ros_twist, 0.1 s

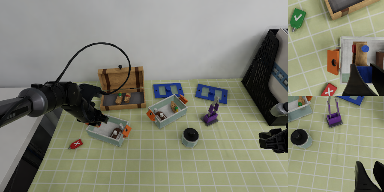R 225 -279 164, 57 5 -82, 9 -100 0, 21. L 344 234 76, 26 -9 -96, -33 -94 -1, 22. Camera 13 42 567, 67 2 -74, 0 -100 -3

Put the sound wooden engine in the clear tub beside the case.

right_twist: {linear: {x: 0.000, y: 0.000, z: 0.000}, angular: {x: 0.00, y: 0.00, z: 0.00}}
right_gripper: {position: 0.021}
left_twist: {linear: {x: 0.000, y: 0.001, z: -0.026}, angular: {x: 0.00, y: 0.00, z: 0.00}}
left_gripper: {position: 0.016}
